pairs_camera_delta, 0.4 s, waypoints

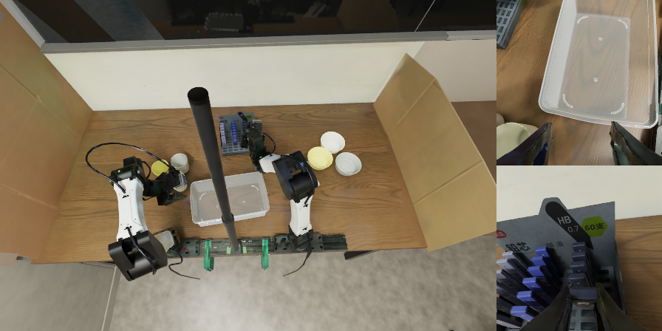R 3 -161 1095, -21 -63 75, 97 -3 25, 18. L -251 96 882, 63 15 76, 33 84 -44, 49. Camera 1007, 0 -48 -88

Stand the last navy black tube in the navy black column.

R: position x=+0 y=+11 z=+16 rotation rx=-0.6 ry=+0.1 rz=+0.7 grip=-14 | L: position x=+2 y=+11 z=+2 rotation rx=-1.5 ry=+0.5 rz=+0.7 grip=+1
